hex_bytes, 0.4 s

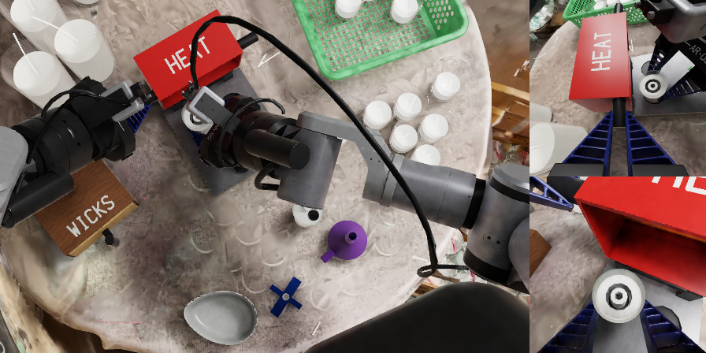R -108 995 298, -65 64 40, 53 0 85, 47. L -186 909 302, 52 64 56, 51 30 -81, 17. Camera 1044, 0 98 20, 100 0 0

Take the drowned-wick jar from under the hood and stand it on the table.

88A6F16B1897806766FD3800800800800800800FFF
